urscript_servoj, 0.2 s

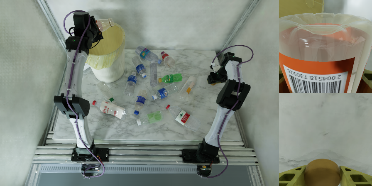R joints -17 138 123 -70 -2 -26, 462 -460 40, 8 0 -100, 13 -99 1, 38. L joints -2 115 134 -43 0 -110, 567 266 387, 91 -7 -41, 41 32 85, 55. Camera -119 47 953, 48 -1 -88, 1 -100 1
servoj([-0.2924, 2.4158, 2.1503, -1.2280, -0.0296, -0.4532]) # right
rq_move(152) # right
servoj([-0.0435, 2.0130, 2.3402, -0.7433, 0.0054, -1.9275]) # left
rq_move(104) # left

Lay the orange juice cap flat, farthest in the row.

servoj([-0.3029, 2.4304, 2.0862, -1.2429, -0.0076, -0.4473]) # right
rq_move(255) # right
servoj([-0.0327, 2.0290, 2.3860, -0.7548, -0.0045, -1.9621]) # left
rq_move(195) # left
